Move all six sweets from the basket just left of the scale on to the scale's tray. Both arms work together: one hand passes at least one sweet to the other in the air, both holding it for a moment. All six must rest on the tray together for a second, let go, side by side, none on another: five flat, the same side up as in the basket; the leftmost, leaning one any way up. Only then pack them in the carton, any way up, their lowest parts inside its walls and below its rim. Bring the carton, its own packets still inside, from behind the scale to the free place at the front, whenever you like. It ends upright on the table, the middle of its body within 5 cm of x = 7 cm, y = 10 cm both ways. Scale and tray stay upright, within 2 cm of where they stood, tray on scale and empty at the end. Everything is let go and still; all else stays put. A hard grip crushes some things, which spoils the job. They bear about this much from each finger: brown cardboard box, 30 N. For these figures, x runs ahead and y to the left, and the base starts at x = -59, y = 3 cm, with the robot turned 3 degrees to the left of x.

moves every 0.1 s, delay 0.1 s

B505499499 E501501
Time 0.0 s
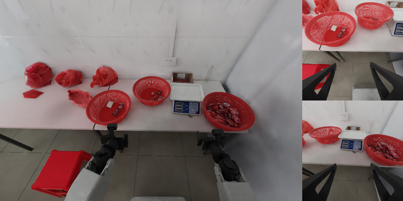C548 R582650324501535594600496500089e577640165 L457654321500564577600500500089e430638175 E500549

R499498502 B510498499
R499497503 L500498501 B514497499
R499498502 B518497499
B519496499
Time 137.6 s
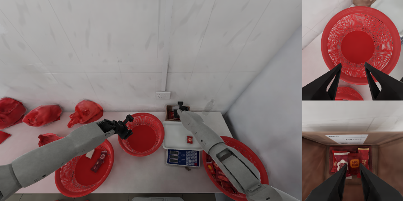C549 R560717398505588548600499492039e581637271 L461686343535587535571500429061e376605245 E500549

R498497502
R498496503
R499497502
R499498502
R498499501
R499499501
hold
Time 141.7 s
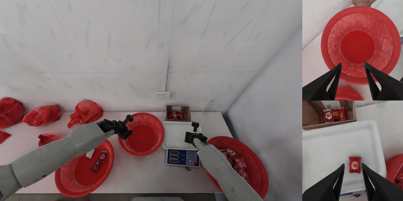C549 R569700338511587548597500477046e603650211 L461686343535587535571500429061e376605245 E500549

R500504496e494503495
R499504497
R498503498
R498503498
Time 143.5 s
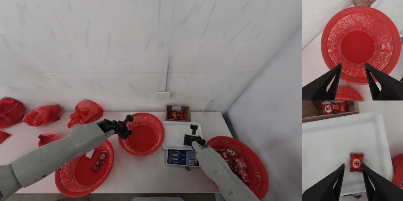C549 R568704336510587549598500479046e602650209 L461686343535587535571500429061e376605245 E500549

R503508500
R500508500
R500507500
R501505501
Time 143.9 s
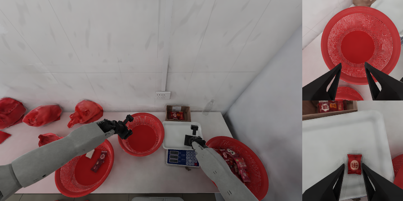C549 R569707336511587548598500478046e601650209 L461686343535587535571500429061e376605245 E500549

R501503501
R501502501500501500475
R501501501500501500475
R501501501500501500487
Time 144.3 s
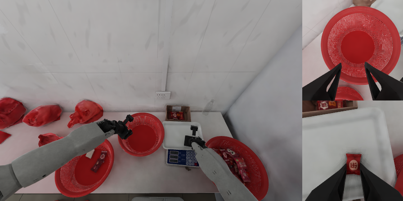C549 R569708336511587548598500478030e601650209 L461686343535587535571500429061e376605245 E500549

R502501501500500499495
R502501501
R502501501
R502501500
R502502500500500500506
R502502500
hold
Re496502498
R500491502
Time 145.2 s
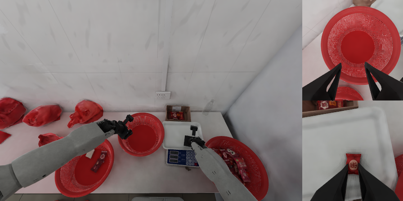C549 R569708336511587548598500478025e601651209 L461686343535587535571500429061e376605245 E500549

R500482504
R496476515
R493475525501498501500
R493482535502497501500
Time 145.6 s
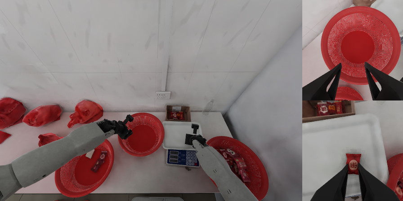C549 R570703338513587547598498478025e599651211 L461686343535587535571500429061e376605245 E500549

R496489542502498501500
R497496541501498501500
R495497540501497501500
R494496540501496501500
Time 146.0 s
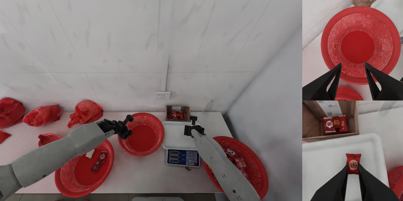C549 R570701353511587548598499480025e598651224 L461686343535587535571500429061e376605245 E500549

R497496540500497500500
R498494541501498500500
R495494541501497501500e504489540
R494495540501497501500e505487541
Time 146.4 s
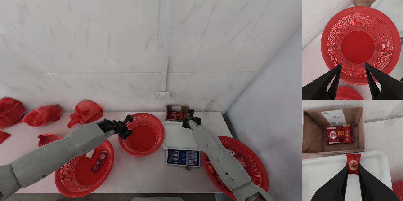C549 R569701367509587548599499484025e597649238 L461686343535587535571500429061e376605245 E500549

R498494542501497500500
R505493543502498500500
R501493543
R497495541501498500500
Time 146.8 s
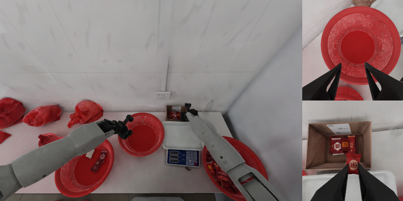C549 R568701382506587548599499488025e597644253 L461686343535587535571500429061e376605245 E500549

R496497540501497500500e499480541
R493504534501497501500e499481536
R499509529
R505507518
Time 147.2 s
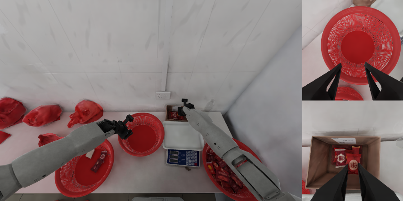C549 R565704395504587549600500493025e595638266 L461686343535587535571500429061e376605245 E500549

R500510508
R495515502
R494517500e500497505
R495512500e502497505
